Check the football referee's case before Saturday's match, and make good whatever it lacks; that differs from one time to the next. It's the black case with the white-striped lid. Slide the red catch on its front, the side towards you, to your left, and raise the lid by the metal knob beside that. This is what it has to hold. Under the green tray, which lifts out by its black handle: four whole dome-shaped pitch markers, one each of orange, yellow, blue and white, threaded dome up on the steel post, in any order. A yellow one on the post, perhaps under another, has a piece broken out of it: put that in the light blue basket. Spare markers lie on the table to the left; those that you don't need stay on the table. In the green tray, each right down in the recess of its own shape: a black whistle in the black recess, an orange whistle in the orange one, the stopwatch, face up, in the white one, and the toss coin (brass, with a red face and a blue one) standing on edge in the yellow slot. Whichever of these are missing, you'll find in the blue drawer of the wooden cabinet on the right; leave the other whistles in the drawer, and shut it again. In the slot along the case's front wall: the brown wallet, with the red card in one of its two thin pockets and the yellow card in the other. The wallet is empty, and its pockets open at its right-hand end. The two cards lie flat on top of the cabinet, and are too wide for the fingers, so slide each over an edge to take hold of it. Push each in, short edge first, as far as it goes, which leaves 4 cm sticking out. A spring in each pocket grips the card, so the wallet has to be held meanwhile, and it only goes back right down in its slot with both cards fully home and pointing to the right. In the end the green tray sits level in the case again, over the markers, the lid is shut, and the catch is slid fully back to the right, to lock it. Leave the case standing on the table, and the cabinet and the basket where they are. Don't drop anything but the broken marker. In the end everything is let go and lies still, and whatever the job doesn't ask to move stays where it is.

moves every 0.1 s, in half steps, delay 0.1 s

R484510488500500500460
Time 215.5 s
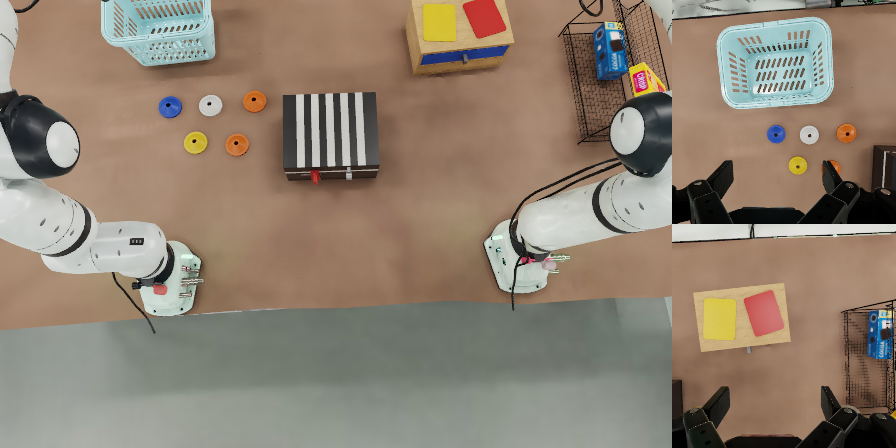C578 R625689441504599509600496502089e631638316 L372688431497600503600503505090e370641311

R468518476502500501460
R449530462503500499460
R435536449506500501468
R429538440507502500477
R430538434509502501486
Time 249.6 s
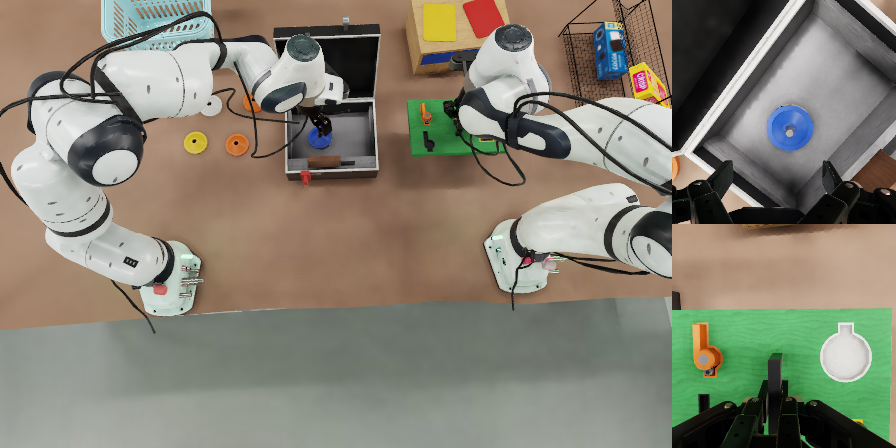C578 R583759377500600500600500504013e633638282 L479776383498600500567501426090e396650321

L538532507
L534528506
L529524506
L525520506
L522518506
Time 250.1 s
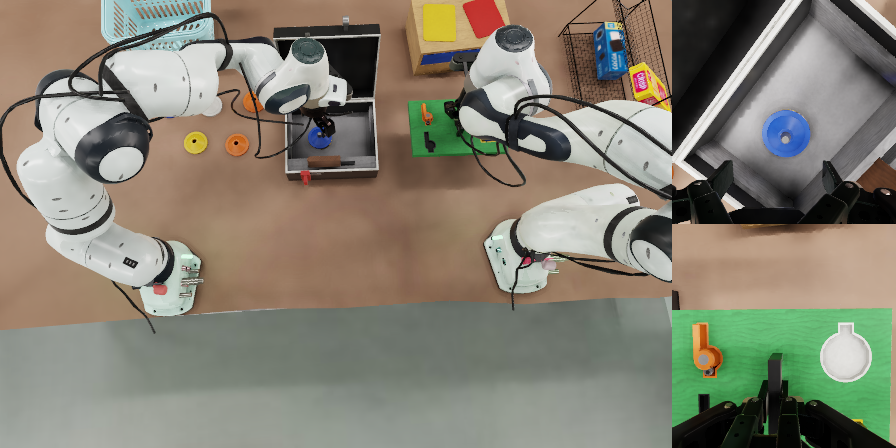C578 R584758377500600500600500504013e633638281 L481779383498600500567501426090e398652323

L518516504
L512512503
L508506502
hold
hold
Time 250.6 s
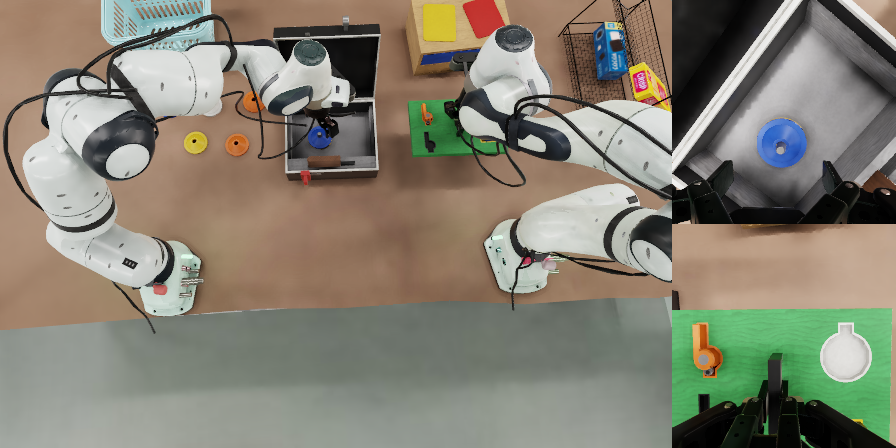C578 R584758377500600500600500504013e633638281 L484781383500600500567499426090e399654325

L498496499
L497496498
L497496498
R496498502 L497498498
R498498503 L497498498
R498498503 L497498498
L497498498
L497498498
L497498498
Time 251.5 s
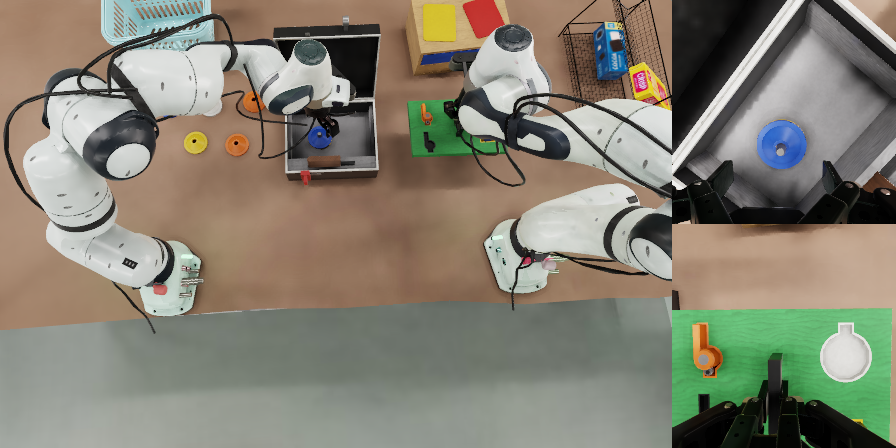C578 R583759377500600500600500504013e632638281 L484781384501600500567499426090e400654325

L497498498
L497514498
L495532497
L496552495499502502500
L499570495500504500500
L503580495
L505578496
L505566499
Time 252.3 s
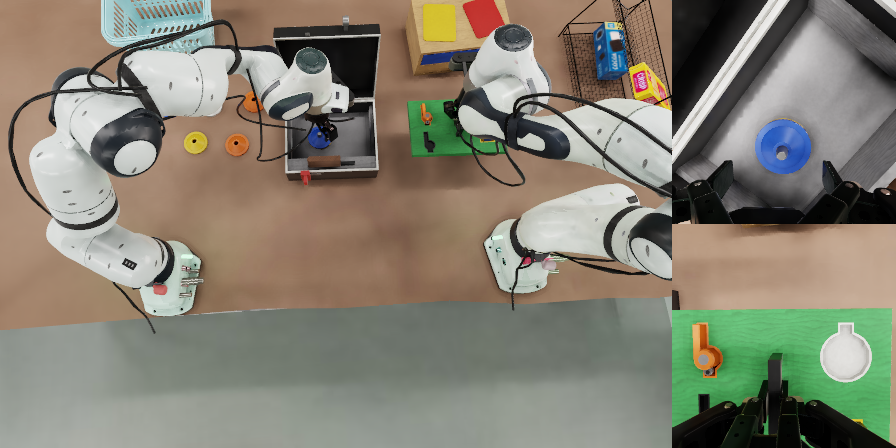C578 R583759377500600500600500504013e632638281 L483789383499600500566501425090e401656327

L505554499499502497500
L506544501
L506538501
L506534501
L506530501500502500500
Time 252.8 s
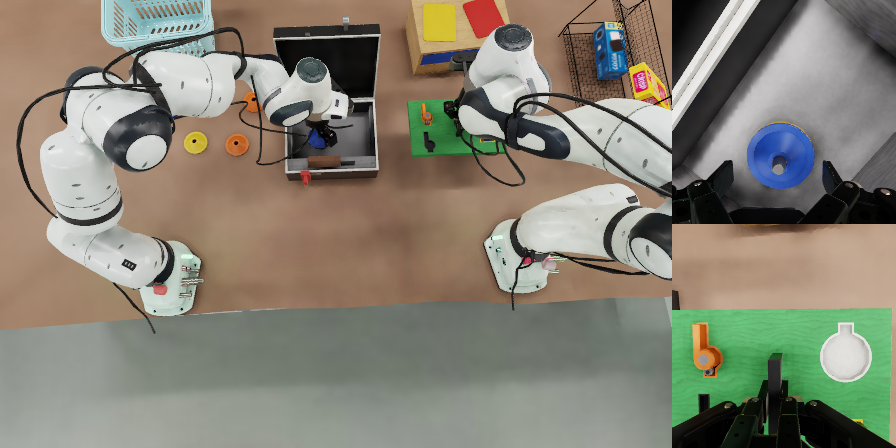C578 R583759377500600500600500504013e632638281 L483797383499600500565501424090e403660330

L508528502
L508528502
L510530504
L511526505
L511520505
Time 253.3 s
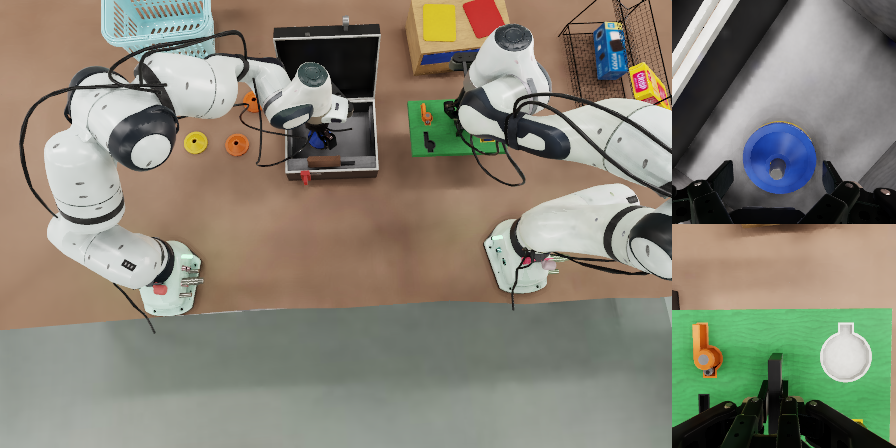C578 R583759377500600500600500504013e632638281 L482800382498600500564501423090e404661331

L513516506
L512512507
L512510507
L512512507
L510512506
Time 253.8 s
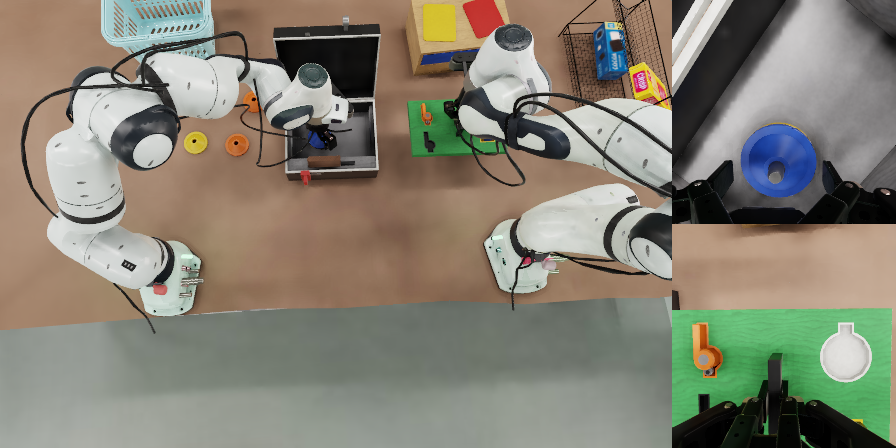C578 R583759377500600500600500504013e632638281 L483801382499600500564501423090e404662332

L507510504
L503506502
hold
hold
L500496500
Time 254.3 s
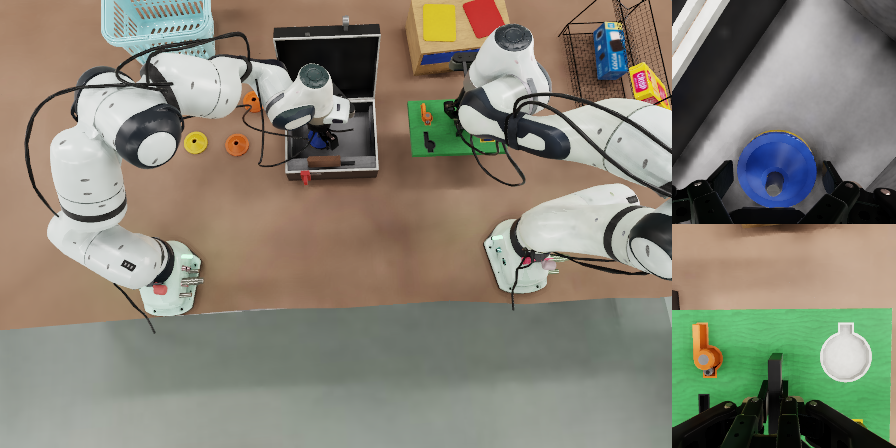C578 R583759377500600500600500504013e632638281 L484803383499600500564500424090e405664333

L498496499
L498496499
L497496498
L497498498
L497498498
L497498498
L497498498
L497496498500500500460
L497498498500500500460
L497498498500500500460
L497498498500500500460
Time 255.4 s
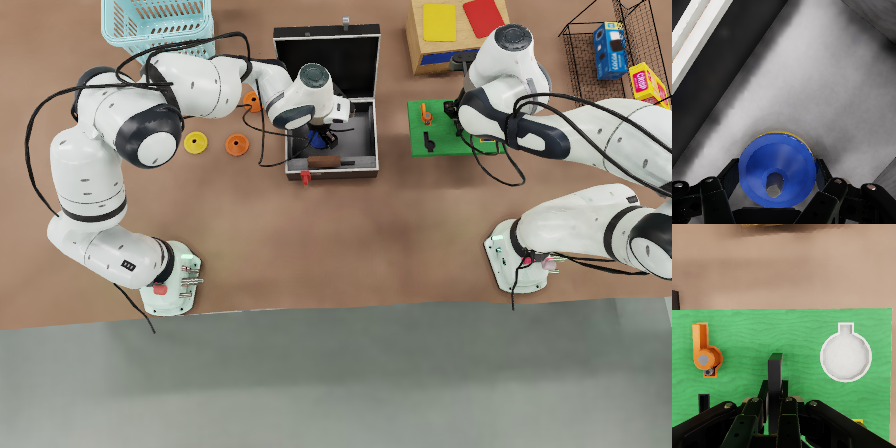C578 R583759377500600500600500504013e632638281 L484803383499600500564500424077e405664333

L497498498500500500460
L497498498500500500460
L497498498500500500460
L497498498
L497498498
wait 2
L498478499
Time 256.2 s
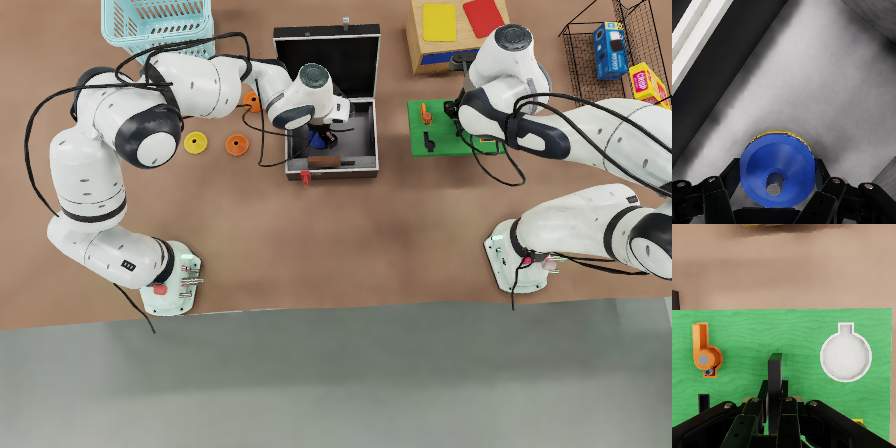C578 R583759377500600500600500504013e632638281 L484802383499600500564501423076e405663332

L498460499
L498434499
L499414495
L506402494
L511398493
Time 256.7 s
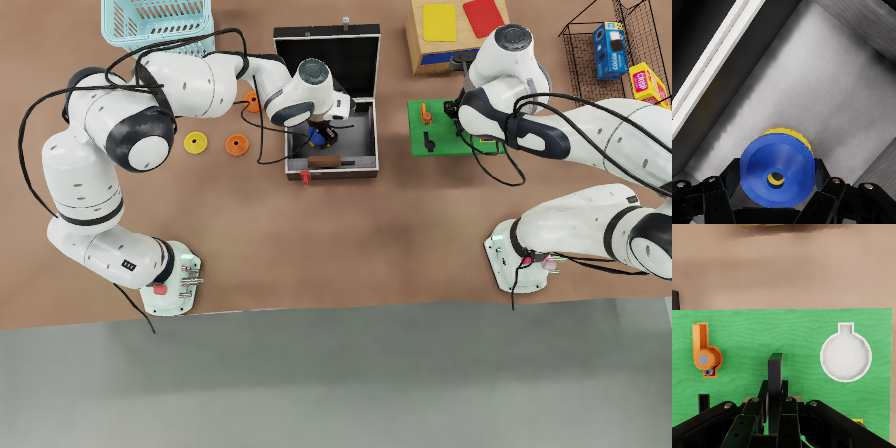C578 R583759377500600500600500504013e632638281 L484794384499600503564502423076e404660330

L537426490494506499490
L562452491491510499490
L584482493491512499490
L600502498489514498490
L609526501489514498490
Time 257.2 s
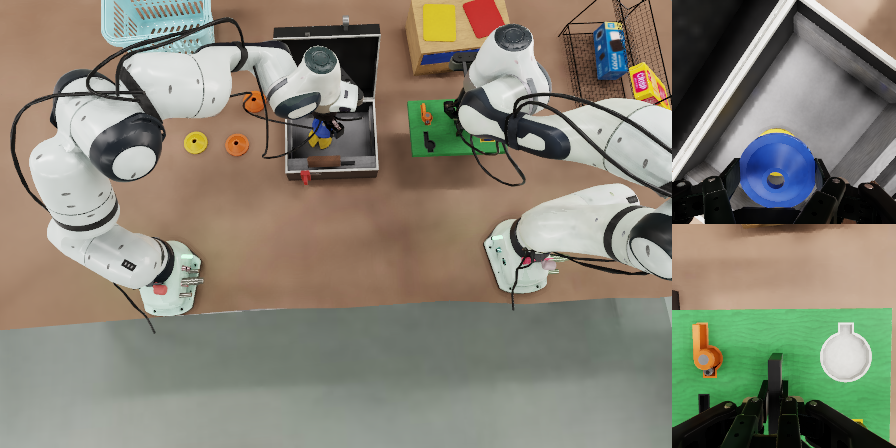C578 R583759377500600500600500504013e632638281 L490781383499600504563504422076e403656325

L609542506490514501490
L585566510490512501490
L563580515493510500490
L539570517495506501490
L526568518495504501490
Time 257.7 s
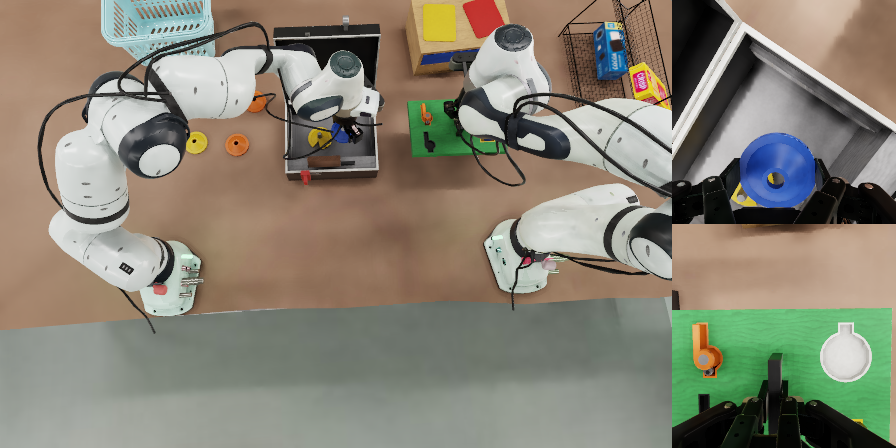C578 R583759377500600500600500504013e632638281 L503787381500600502559501419076e410664330

L524560519
L524548519
L523546516
L524542515
L524542515
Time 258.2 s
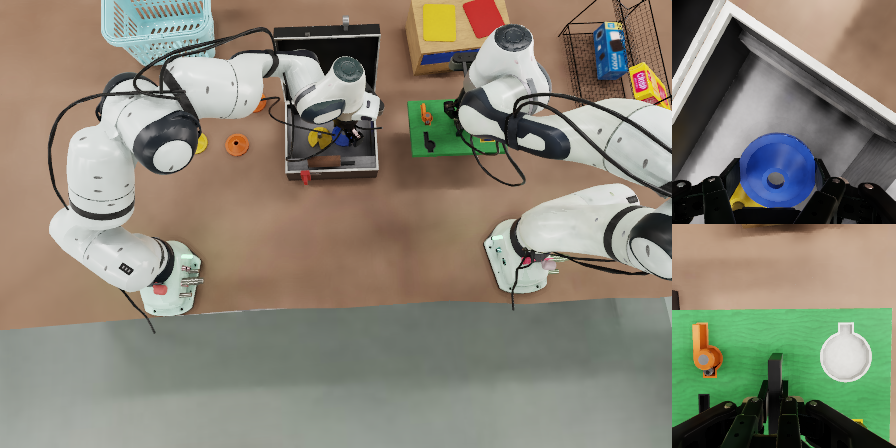C578 R583759377500600500600500504013e632638281 L503795382499600500559501419076e413669333

L522536514
L522534514
L522534514
L522534514
L522536514
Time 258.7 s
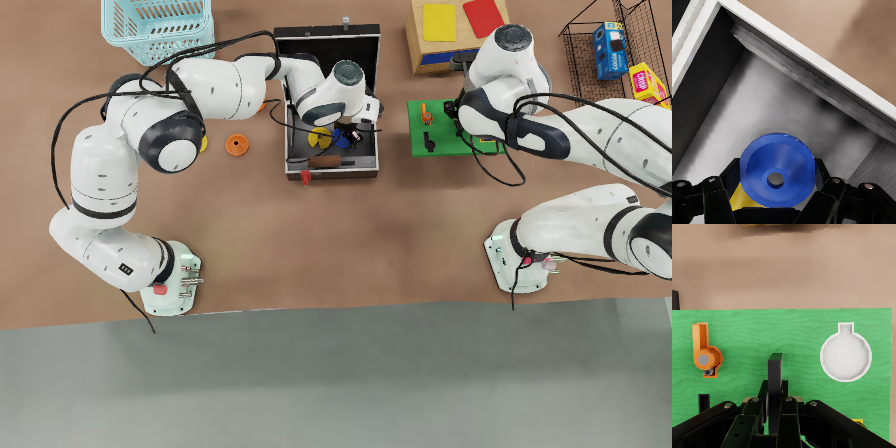C578 R583759377500600500600500504013e632638281 L504799382499600500559500419076e414671334

L522532514
L520528513
L519522514
L519518514
L519516514
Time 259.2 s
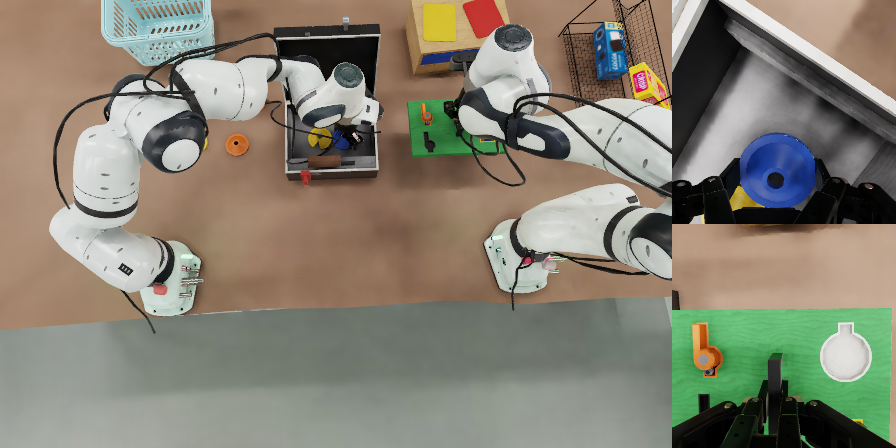C578 R583759377500600500600500504013e632638281 L504801382499600500558500419076e414673334

L520516513
L519516511
L514512508
L509508505
L502502504
